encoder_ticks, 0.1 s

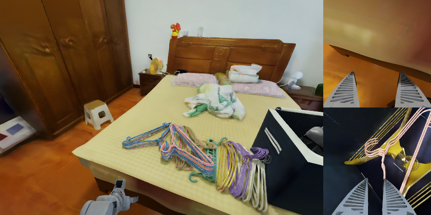R joints 60 -75 -137 -44 167 -53 -37, 498 -667 233, 29 -2 -96, -86 -43 -26, 40. L joints 68 0 0 -102 0 55 -1, 433 229 -101, 50 -1 -86, -1 -100 0, 119. Base. Camera 42 26 748, 86 0 -50, 1 -100 1
2736,1192,492,1547,3949,1445,1628,40,2816,2049,2045,883,2054,2668,2037,119,0,0,2048

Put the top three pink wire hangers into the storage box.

2858,1147,513,1579,3959,1360,1560,40,2816,2049,2045,883,2054,2668,2037,119,0,0,2048
